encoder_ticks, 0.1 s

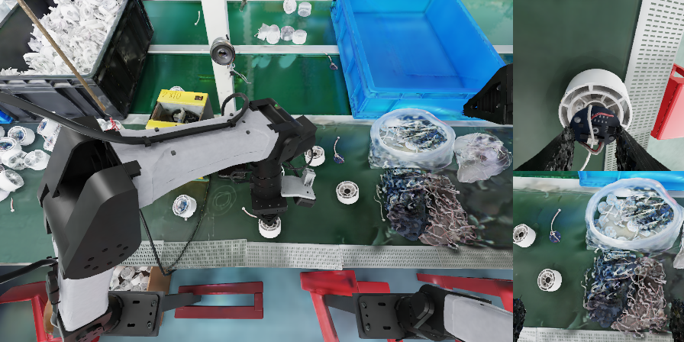R joints -13 77 100 -84 -7 -12, 277 -348 319, 48 2 -88, 2 -100 -1, 94. L joints -52 127 102 -76 18 33, 195 -22 60, -36 -5 -93, -93 -10 36, 29. Camera 52 -2 565, 45 1 -89, 1 -100 -1
1903,2927,3182,1087,1970,1910,94,1460,3492,3211,1184,2255,2426,29

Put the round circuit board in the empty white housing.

1903,2927,3182,1087,1970,1910,94,1462,3488,3182,1206,2271,2424,24
